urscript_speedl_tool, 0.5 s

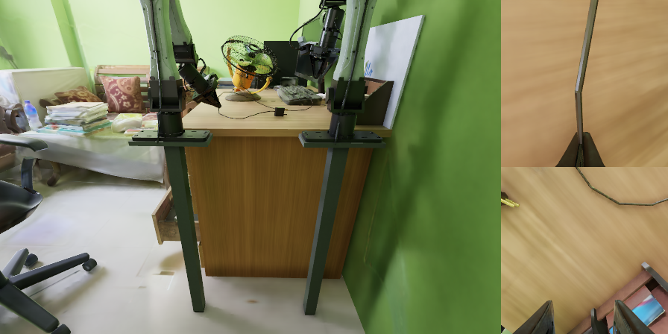R 248 59 882, -12 99 11, 69 0 72, 40. L -130 173 920, 55 75 37, 84 -47 -29, 2. Camera 206, 0 44 90, 100 0 0

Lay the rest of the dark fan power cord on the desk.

speedl(in_tool([0.000, 0.000, 0.000, 0.00, 0.00, 0.00]), a=5) # right
rq_move(152) # right
speedl(in_tool([0.000, 0.000, 0.000, 0.00, 0.00, 0.00]), a=5) # left
rq_move(182) # left
